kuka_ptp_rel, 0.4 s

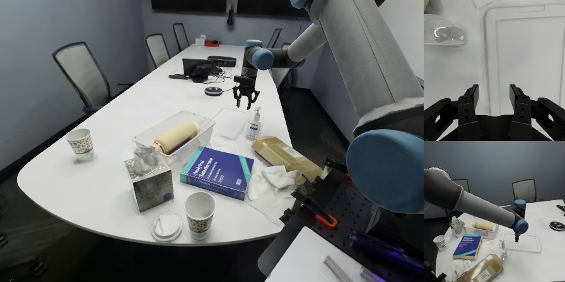R joints -216 -35 72 -125 -88 -144, 694 -328 128, 0 5 -100, 95 30 1, 44. Camera 143 480 548, 57 -60 -56, -70 -71 4

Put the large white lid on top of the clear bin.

PTP_REL {A1 0.03, A2 0.00, A3 -0.03, A4 0.12, A5 0.08, A6 0.12}
GRIP(44.0)
